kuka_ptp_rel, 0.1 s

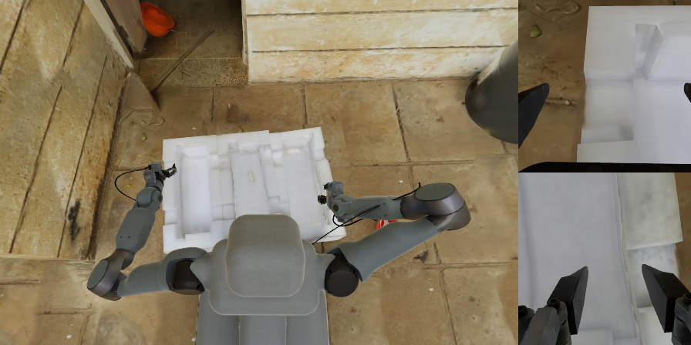R joints -121 -33 36 125 124 6 29, 358 -301 256, 39 4 -92, 6 -100 -2, 45. L joints 76 -28 -22 -92 -68 17 -11, 527 507 254, 78 8 -61, 11 -99 1, 101. Camera -15 10 1568, 36 1 -93, 1 -100 0

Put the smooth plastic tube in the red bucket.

R: PTP_REL {A1 -3.57, A2 -4.07, A3 5.09, A4 -0.38, A5 2.70, A6 1.51, A7 2.25}
R: GRIP(45.6)
L: GRIP(101.3)
